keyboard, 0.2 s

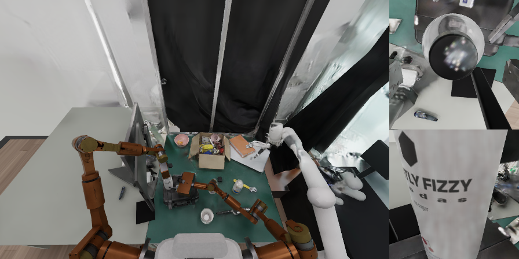R -154 1096 494, -95 20 25, 25 0 97, 84. L -192 980 504, 1 100 0, 33 -1 -94, 61. Camera 1329, 0 74 68, 100 0 0

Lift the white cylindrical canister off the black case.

R> a6 r1 w2 L> f3 x1
